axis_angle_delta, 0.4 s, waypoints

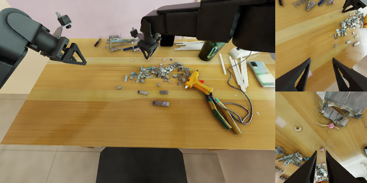R 669 -26 27, 1 -1 -100, 78 -63 2, 24. L 522 248 132, 20 -41 -89, -43 -85 29, 60. Base. Camera 220 26 431, 50 0 -86, 0 -100 0

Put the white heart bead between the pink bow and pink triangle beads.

right position: -2.1 -4.6 0.9; rotation: -0.02 0.00 -1.00 26.6; gripper: 2.9
left position: 0.0 0.0 0.0; rotation: 0.04 -0.38 -0.92 0.1; gripper: 5.9
base: 0.0 0.0 0.0
